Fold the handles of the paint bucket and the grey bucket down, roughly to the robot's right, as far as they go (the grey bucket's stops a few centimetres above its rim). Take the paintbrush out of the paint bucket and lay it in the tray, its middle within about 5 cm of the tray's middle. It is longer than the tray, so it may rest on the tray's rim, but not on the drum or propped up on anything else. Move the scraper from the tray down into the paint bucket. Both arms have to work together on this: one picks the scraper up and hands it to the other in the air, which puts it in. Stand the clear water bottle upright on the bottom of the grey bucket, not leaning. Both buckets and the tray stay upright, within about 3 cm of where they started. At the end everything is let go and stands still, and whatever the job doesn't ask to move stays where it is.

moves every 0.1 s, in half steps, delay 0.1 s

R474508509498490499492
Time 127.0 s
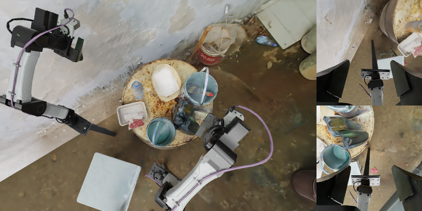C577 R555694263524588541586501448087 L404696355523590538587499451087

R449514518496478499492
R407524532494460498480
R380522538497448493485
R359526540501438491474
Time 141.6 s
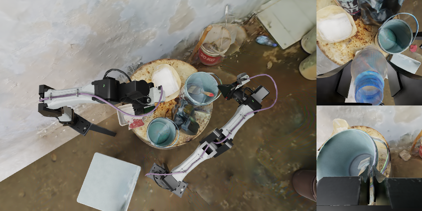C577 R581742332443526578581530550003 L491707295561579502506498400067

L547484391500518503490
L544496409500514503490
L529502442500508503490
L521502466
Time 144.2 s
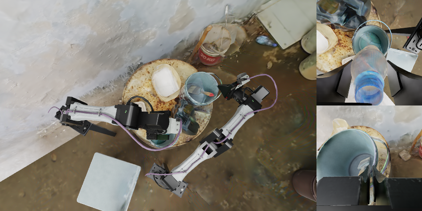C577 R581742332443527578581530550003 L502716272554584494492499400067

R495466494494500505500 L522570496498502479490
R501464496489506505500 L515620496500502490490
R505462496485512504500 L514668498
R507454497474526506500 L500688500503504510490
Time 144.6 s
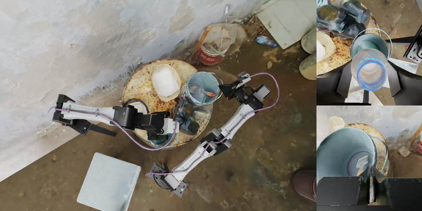C577 R583743332445532577583531546003 L505724271565576493493497400068

R508448499461538510500 L502660501503504507490
R504430498451552510500 L518594498500504493490
R503416500447564509500 L529554496500504486490
R492406501450572509500 L528538495500504486490
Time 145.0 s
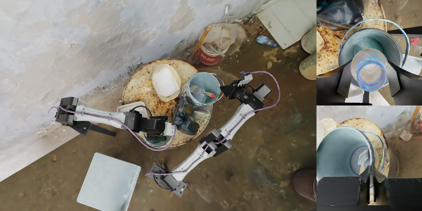C577 R585745331457548577587544522003 L501748272557582494493498400067

R488394504454578507500 L521542495500504490490
R490388508463584504500 L511542498501504496490
R492384511472588502500 L506538499
R484386516479590502506 L504530498501504498521
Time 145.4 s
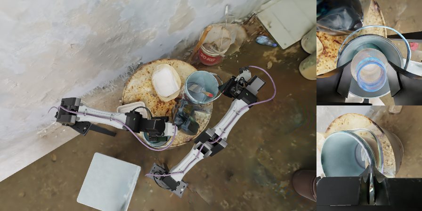C577 R583744331481572566585546475003 L504751271561579493493497400067

R479384522486592500506 L504524498501504498521
R470394518490594500509 L474506502503504507519
R466400513493596500506 L441488507504504515500
R465408505496596499509 L431454518508498513500
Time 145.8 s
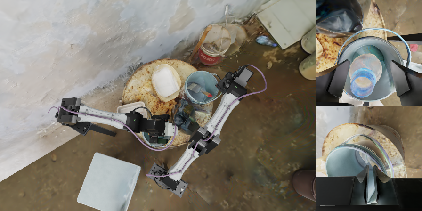C577 R579744333507585552567534434012 L504751271562578493493497400086

R465416498498598496506 L430416529511492505500
R468424490499598492509 L434404539523482499500
R468430483501598488505 L430418544534472500500
R473440472501598484508 L406462529547466506492
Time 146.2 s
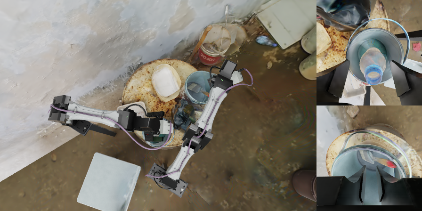C577 R573746333529590531534520408022 L499740275563577501497503400086

R479448463502598480506 L381498507555462512492
R485460455503598475508 L361540496563462515482
R490474451503596471500 L360556497570462512486
R494490457505586469500 L367580512576464507480
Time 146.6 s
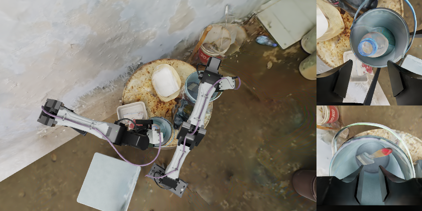C577 R569746329549587507494512401032 L484742271559576527508528404070

R495502462505578465500 L376592523582468501487
R497502473509562467500 L384618533587478502481
R496496485511550466500 L386630540591488503488
R495482494513534475500 L406612547585498501493
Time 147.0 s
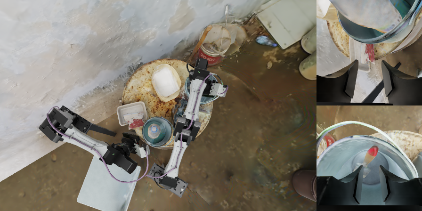C577 R567755324561578485464510407033 L467760267553562557514560421046

R494476498512524479500 L431588547576504497500
R496466499512516486500 L459554545558504494500
R498456499513510492500 L477532540543502494500
R498452499512508496500 L488504531531502495500
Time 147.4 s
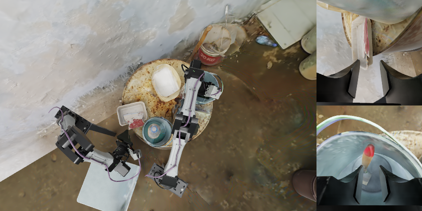C577 R567759323567572479457514411033 L456779272553543573510583445042

R498452499511506498500 L492488521522502496500
R496452499511506498500 L494482515518502498500
R496452499510506500500 L492482514516502501500
R497454500510504500500 L492484514515502503500
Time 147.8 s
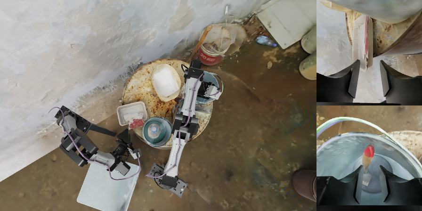C577 R567758323567571478456515412033 L456781273554538575513585448042

R496462502508502499500 L491484513515502503500
R496474499 L491486513515502503500
R496474499 L488490514513502506500
R496476499 L488492511511502508500
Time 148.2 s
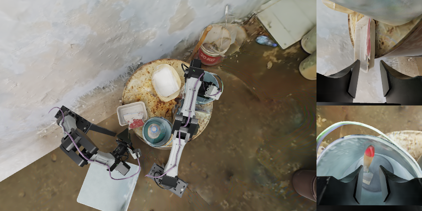C577 R567756323567571479454517413033 L456780274555535576514586451042

R497482500 L490494508507500507500
R497494500 L491498506505500506500
R497508500 L495500504
R498516499
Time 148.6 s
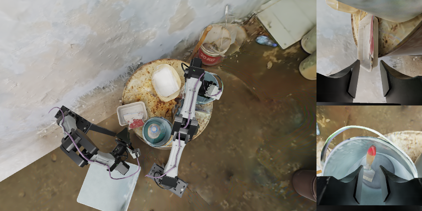C577 R567751324568571481455520413033 L455779275554533577511588454042

R498516499
R500514500
R500508503
R500508503
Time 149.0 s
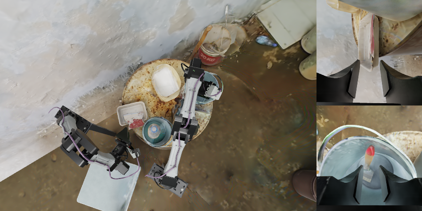C577 R566752323567571480455519413033 L455779275554533577511588455042

R500508503
R500508503
R500506503
R500506503 L500504500497502498500
R500506503 L500506503498506496500
R500506503 L499508504496508495500
R500506503 L502506504496510492500
R500506503 L508502499494512488500
R500506503 L515496493491512484500
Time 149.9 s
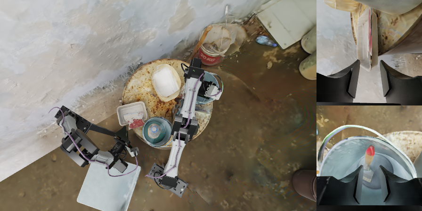C577 R566752323567571480455519413033 L452782277555533577508589455042

R500506503 L522490493491510484500
R500506503 L530486492491506484500
R500506503 L533484494490504486500
R500506500 L532484500492502487500
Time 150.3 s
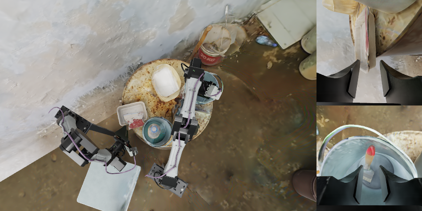C577 R566752323568571480455519413033 L453784278559533574508589454042

R503528510507504505500 L527484507494502488500
R505546521516508509500 L528484510494500488500
R508572527520514514500 L528484510494500488500
R507586532526518516500 L529482508494500488500
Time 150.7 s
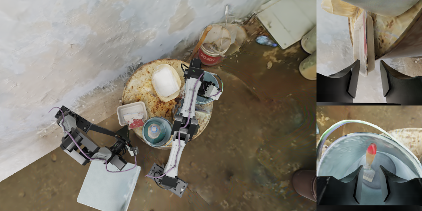C577 R566756325566573482454521414033 L454785279560533573507588454042

R514580529522516513500 L529482508494500488500
R518570520519514511500 L529482508494500488500
R519554518515510506500 L529484508494500488500
R515546513509508504500 L528484510494500488500
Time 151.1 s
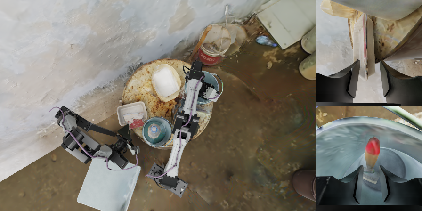C577 R567768328561578485448524418033 L456785280560533573507588454042

R510532510506506502500 L526484508494500488500
R507520505505504503500 L525486510494498488500
R508504506506504502500 L523484506492500490500
R508496503506504502500 L519484504494500491500
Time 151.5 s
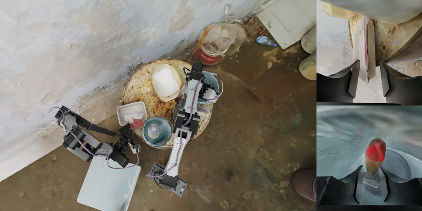C577 R568773330560579485447525419033 L458785282560533573508588454042

R507496500504504501500 L514484500494500491500
R508496499504504501500 L516484499492498490500
R507496497504504501467 L514484500492498490460
R505496496502504501467 L516484499492498490460
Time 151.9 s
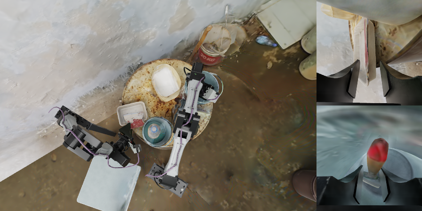C577 R568773330560579486447526420030 L458785282560533573507589454032

R503494500502502501474 L514486498492498490479
R503494500502502501474 L512500494487500494500
R503494500502502501474 L507504493491502496500
R503494500 L505504493492502497500
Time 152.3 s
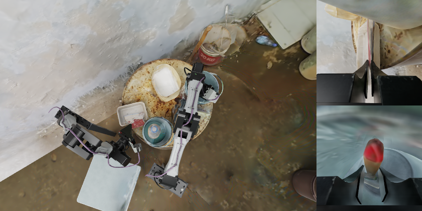C577 R568773330560579486446526420028 L459783283561530574511589455004

R501480498501498498490 L505484493494502498498
R500466497498496496490 L505464493
R496452495496492495490 L503450495492500490498
R496438495496490492490 L499442502495496482498
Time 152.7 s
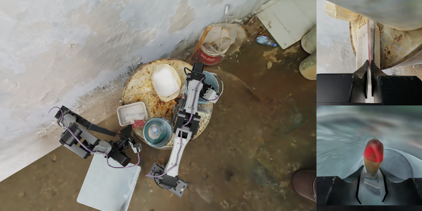C577 R568773330559579486446526420028 L460780282562532571513586450004

R495424494494488491490 L491434516490490466498
R494412491494486488490 L490428528483484451498
R494398488493482485490 L493410544472476439498
R492388487493480483490 L504394557462468429498
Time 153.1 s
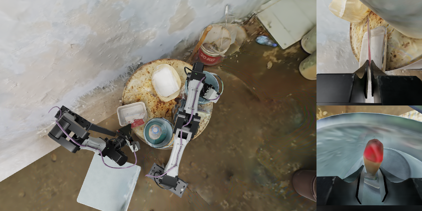C577 R568770330560579486447526419028 L460771283565531569526577441004

R493368478492476480490 L511388571454462426498
R495352472493474478490 L511392578450462428498
R492340470496472478490 L514408588448464434498
R490330476502472477490 L518424593445470439498
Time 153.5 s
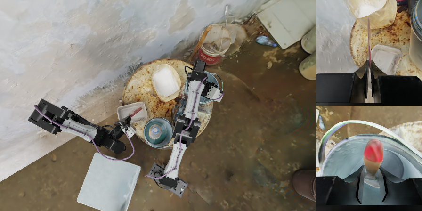C577 R568754327564576491454528416028 L462752295562525574562543434004

R491334479505472479490 L528440600442474440498
R489342480507472480490 L532450603440480439497
R490368483504474481490 L539460605438484439497
R493390485503478482490 L545464607437490436497
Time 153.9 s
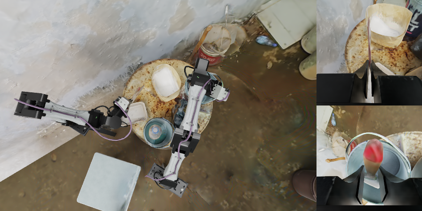C577 R568732324568573502464536414028 L464740315556528578581501442004

R494428491499484484490 L548464609434494434497
R496456495496488488490 L558454609432498426497
R497470498498492489490 L561444611433500421497
R497470498498492489490 L561442609431504420497
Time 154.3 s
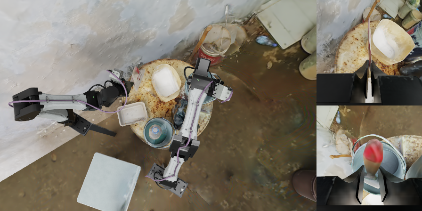C577 R567724322569572506470537412028 L465738338554536576583461459004

R496470499500494490490 L557454596437510426497
R497466500501494488490 L555466582441514434497
R497466500502496490490 L551472553453518445497
R498470503504496491490 L549470534465518453497
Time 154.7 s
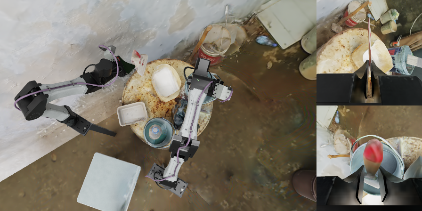C577 R567724322570571506472536411028 L467733358562539568566428480004

R499480504503498495490 L544468514480514466497
R502496504 L538470505490512476497
R502506504 L533472501497508483497
R502506504 L527476507499506487497
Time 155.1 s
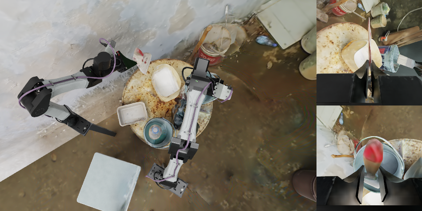C577 R567720322573568508474538411028 L470732360570539560556418487004

R500506503 L525478510501502488497
R500506503 L524478512502502490497
R500506503 L519482511503502492497
R500506503 L513488506
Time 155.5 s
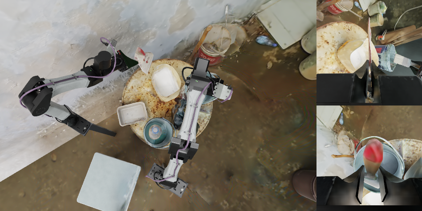C577 R567720322573568508474538411028 L472730360572536559553416487004

R500506503 L505494503
R500506503
R500506503
R500506503
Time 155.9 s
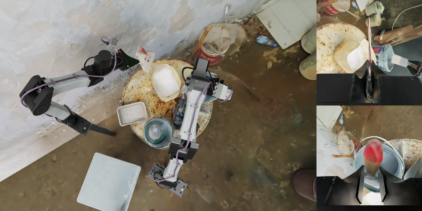C577 R567720322573568508474538411028 L473729361573535558551415486004

R500506503 L499504502
R500506503
R500506503
R500506503
R500506503
R500504503
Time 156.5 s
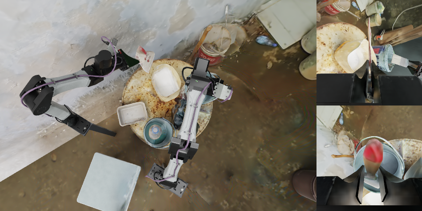C577 R567720322573568508474538411028 L473729361573535558551415486004

hold
hold
hold
hold
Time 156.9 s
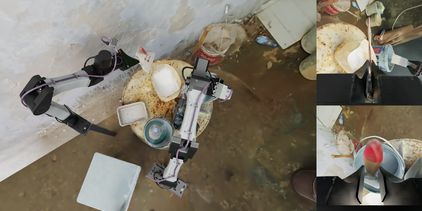C577 R567720322572568508474538411028 L473729361573535558551415486004

hold
R467500501504496508490
R433502505507492517490
R384508502507484529490
R345514494506478536490
R324516479501476540490
R319512468500476542490
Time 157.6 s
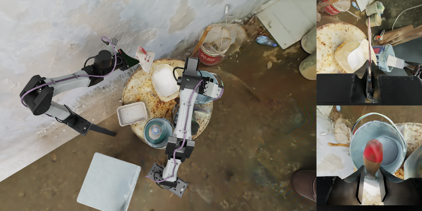C577 R551725326563576515478537410028 L473729361573535558551415486004

R325518460495478538490
R328534450488478538490
R333548442481476533490
R338556435480476532490
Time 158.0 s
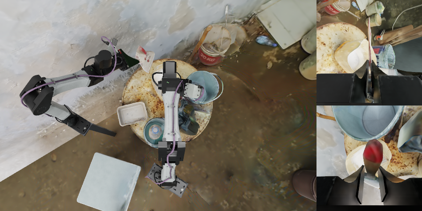C577 R524731325547585522486532406027 L473729361573535558551415486004

R343562431479476529490
R349562433480478528490
R354566439483478527490
R361572444483478527490
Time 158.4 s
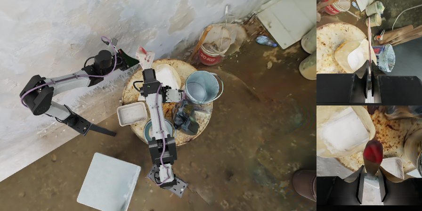C577 R499744316534593516498518402027 L473729361573535558551415486004

R371584446482480526490
R383594447479482527490
R406598453478484524490
R423596456477488523490
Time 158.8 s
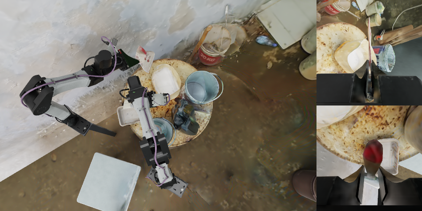C577 R479755311522596515509513401027 L473729361573535558551415486004

R437584461480490525490
R443576463483488527490
R450576463481488533490
R453576462482486539490
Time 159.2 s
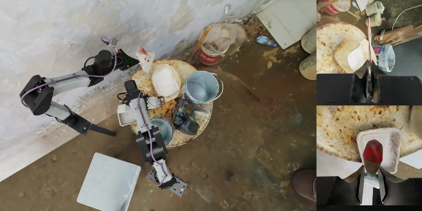C577 R470767308512599510512509401027 L473729361573535558551415486004

R463570466483484542490
R469562468486484544490
R480552476490490535490
R486550478491492523490
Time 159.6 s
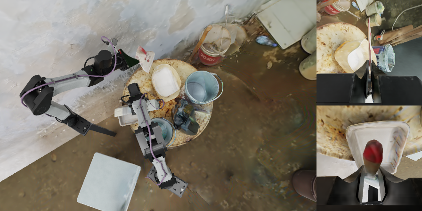C577 R466777306495600506516507401027 L473729361573535558551415486004

R484546477491492516490
R487546474492492511490
R493536468490494508490
R494524467490494508490
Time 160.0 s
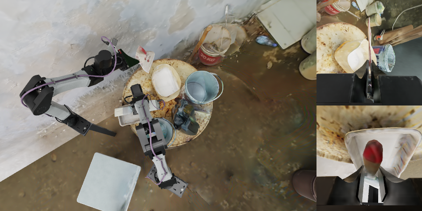C577 R464783307489599507516509402027 L473729361573535558551415486004

R496514468490496508490
R497512466488496506490
R496512463487496505490
R496512463487496505490
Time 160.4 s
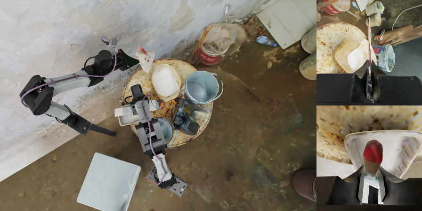C577 R464784308489599508517509402027 L473729361573535558551415486004

R499510467488496504490
R500508476490496503490
R501504484494498501490
R502502487
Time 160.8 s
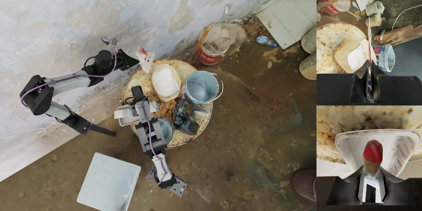C577 R463785305486599504518507402027 L473729361573535558551415486004

R504502491
R503500495
R502498497
hold
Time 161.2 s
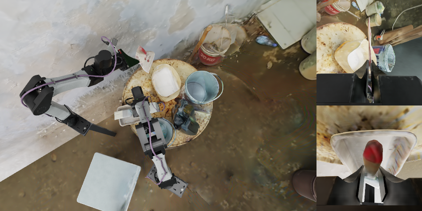C577 R464786304486599503518505402027 L473729361573535558551415486004

hold
hold
hold
hold
